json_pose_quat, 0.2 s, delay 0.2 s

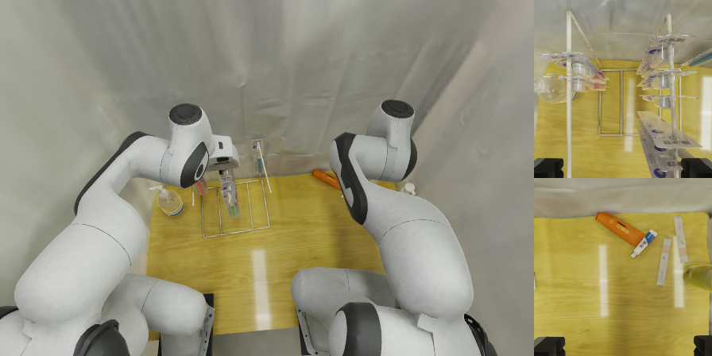R 329 -348 347, -2 -1 -100, 3 -100 0, 78. L 354 119 356, 5 3 -100, 10 -99 -2, 74. Camera -91 -42 1126, 48 -2 -88, -5 -100 -1
{"right": {"position": [0.329, -0.348, 0.347], "rotation": [0.002, 1.000, 0.013, -0.010], "gripper": 0.078}, "left": {"position": [0.354, 0.119, 0.356], "rotation": [0.014, -0.998, -0.052, -0.027], "gripper": 0.074}}

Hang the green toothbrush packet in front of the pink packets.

{"right": {"rotation": [0.002, 1.000, 0.014, -0.010]}, "left": {"position": [0.318, 0.073, 0.353], "rotation": [-0.001, -0.999, -0.049, -0.003]}}
